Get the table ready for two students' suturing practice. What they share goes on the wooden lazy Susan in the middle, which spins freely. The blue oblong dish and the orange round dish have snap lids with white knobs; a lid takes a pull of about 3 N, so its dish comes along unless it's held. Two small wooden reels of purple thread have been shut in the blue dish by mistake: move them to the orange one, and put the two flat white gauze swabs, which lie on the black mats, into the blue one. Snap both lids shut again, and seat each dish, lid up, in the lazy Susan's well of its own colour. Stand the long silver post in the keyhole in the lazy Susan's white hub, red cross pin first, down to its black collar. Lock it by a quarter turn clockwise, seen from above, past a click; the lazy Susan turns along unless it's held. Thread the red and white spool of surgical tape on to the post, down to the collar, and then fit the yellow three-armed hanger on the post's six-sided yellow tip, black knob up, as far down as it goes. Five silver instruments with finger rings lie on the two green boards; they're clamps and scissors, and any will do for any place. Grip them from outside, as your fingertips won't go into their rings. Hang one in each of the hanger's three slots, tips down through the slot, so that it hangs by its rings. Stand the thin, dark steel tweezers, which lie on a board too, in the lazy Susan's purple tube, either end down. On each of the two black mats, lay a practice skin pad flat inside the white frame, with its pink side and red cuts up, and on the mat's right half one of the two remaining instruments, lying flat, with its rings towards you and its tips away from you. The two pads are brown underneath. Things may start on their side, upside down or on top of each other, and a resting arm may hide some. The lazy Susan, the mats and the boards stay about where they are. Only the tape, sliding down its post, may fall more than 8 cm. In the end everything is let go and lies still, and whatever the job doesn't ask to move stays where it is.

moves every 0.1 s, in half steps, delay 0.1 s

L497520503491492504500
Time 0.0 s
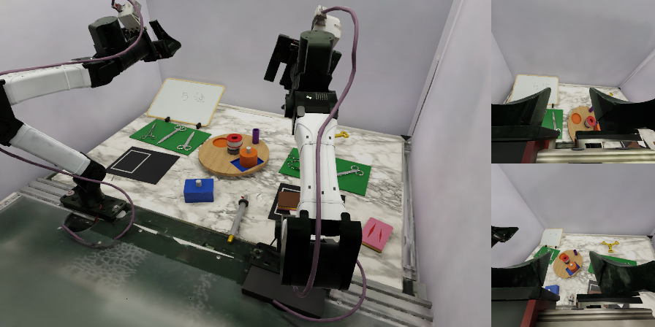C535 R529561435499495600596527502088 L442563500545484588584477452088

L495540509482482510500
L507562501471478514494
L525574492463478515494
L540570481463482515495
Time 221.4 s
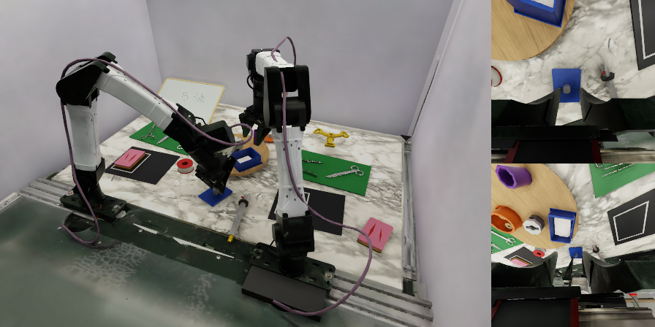C535 R508630465500600508565507425057 L482654436537586537574497432043

R519498488500498496500 L488530503501502508500
R517498489 L488528503501502508500
R517496493 L489526505501502508500
R511500495 L489526505501502508500
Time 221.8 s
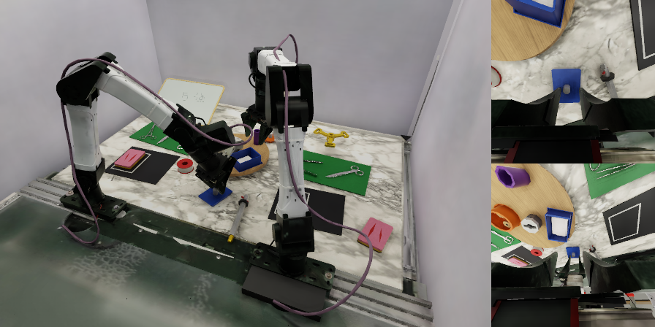C535 R510628463501600509567506426057 L482654436537585537574497432043

R506506498496500502500 L489526505501502508500
R505510496 L488526503501502508500
R505510496 L488526503501502508500
R503510497 L488526503501500508500
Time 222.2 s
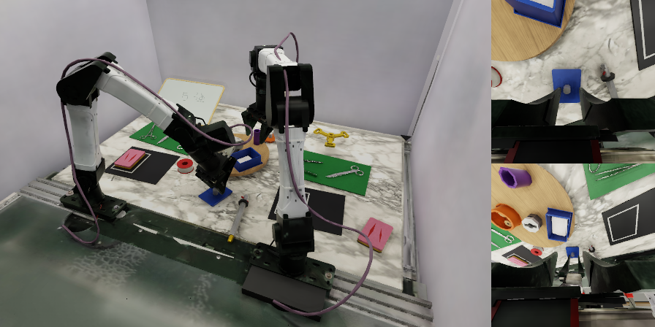C535 R510627463501599510567507426057 L482654436537586537573498432043

R503510497 L490522502500500506500
R503510497 L494514500
R503510497 L498502501
R501510497
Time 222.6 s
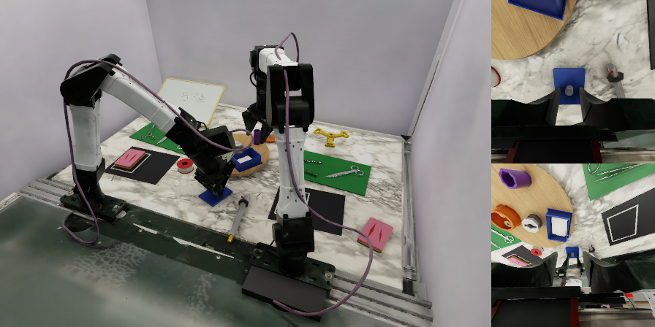C535 R511627463501599510567507426057 L481658436533587537573500432043

R499510498 L503496501
R496508500
R496508500
R497508499
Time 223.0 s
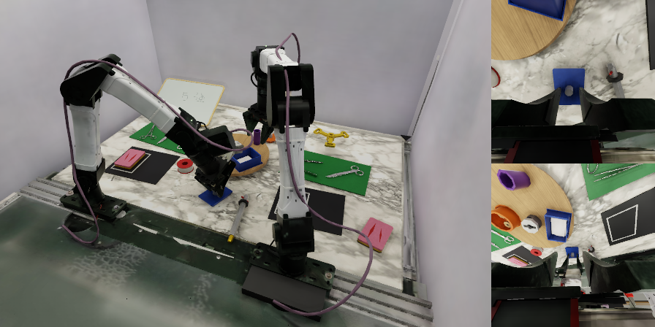C535 R511627463500600510567507426057 L481658436534587537573500432043

R498508501
R498508501
R498506501
R498506501
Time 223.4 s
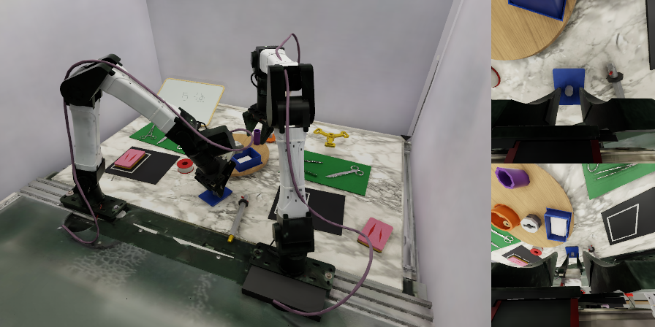C535 R511628463500600509567507426057 L481658436534587537573500432043

R500504500
R500502500
hold
hold
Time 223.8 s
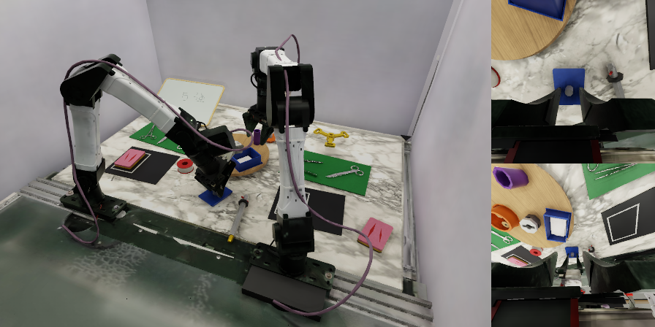C535 R511628463500600508567506426057 L481658436534587537573500432043

L500498500502500499460
L500498500502500499460
L500498500502500499471
L500498500500500500485
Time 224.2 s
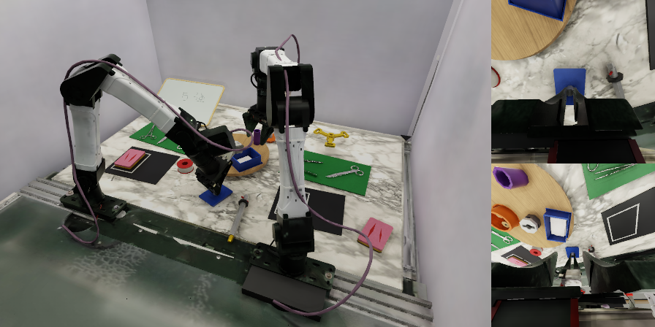C535 R511628463500600508567506426057 L481658436534587537573500432016

L500498500500500500485
L500498500500500500485
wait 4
R510498498504504498500 L489490500500502504490
R519496494506510500500 L478484500500502511490
R538494471506514500500 L475466502499506513490
R555480455508518499500 L476450504499508513490
R556462457513520499500 L487442505498508512490
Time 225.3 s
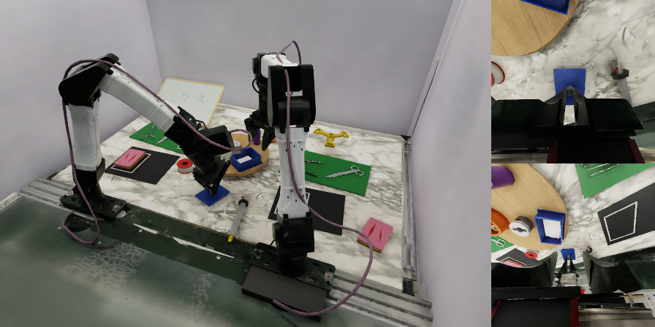C535 R514632459501600504565502424057 L478657436530588537572504431016

R557452455515520500500 L506426508497510503490
R557460450514518498500 L514418514496512502490
R562472440508520499500 L515414515496512502490
R551476451508516499500 L514424512496512502490
